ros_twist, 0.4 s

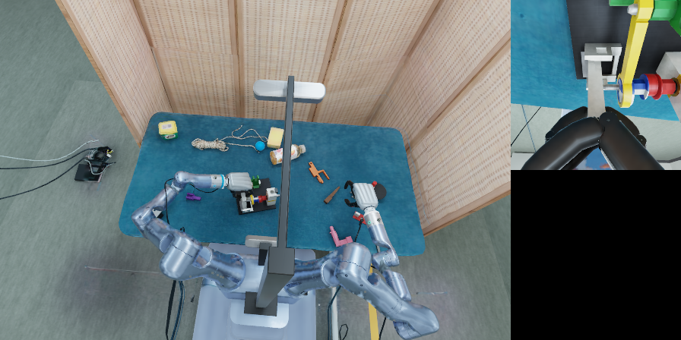R 355 -320 196, 21 70 -68, 92 9 37, 40, tips -33 97 115, -52 127 136, -52 87 95, -55 85 65, -70 83 53. L 347 107 101, -47 -18 -86, 29 -96 4, 17, tips 19 101 111, 44 112 136, 38 76 82, 48 74 63, 62 70 51. Camera -155 32 1297, 47 2 -88, 8 -100 2

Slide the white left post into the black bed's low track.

right_twist: {linear: {x: 0.000, y: 0.000, z: 0.000}, angular: {x: 0.00, y: 0.00, z: 0.00}}
right_gripper: {position: 0.044}
right_thumb: {thumb_x: 0.000, thumb_y: 0.000, thumb_z: 0.000}
right_index: {index_x: 0.000, index_y: 0.000, index_z: 0.000}
right_middle: {middle_x: 0.000, middle_y: 0.000, middle_z: 0.000}
right_ring: {ring_x: 0.000, ring_y: 0.000, ring_z: 0.000}
right_little: {little_x: 0.000, little_y: 0.000, little_z: 0.000}
left_twist: {linear: {x: 0.004, y: -0.008, z: -0.001}, angular: {x: 0.00, y: 0.00, z: 0.00}}
left_gripper: {position: 0.000}
left_thumb: {thumb_x: 0.000, thumb_y: 0.000, thumb_z: 0.000}
left_index: {index_x: 0.000, index_y: 0.000, index_z: 0.000}
left_middle: {middle_x: 0.000, middle_y: 0.000, middle_z: 0.000}
left_ring: {ring_x: 0.000, ring_y: 0.000, ring_z: 0.000}
left_little: {little_x: 0.000, little_y: 0.000, little_z: 0.000}
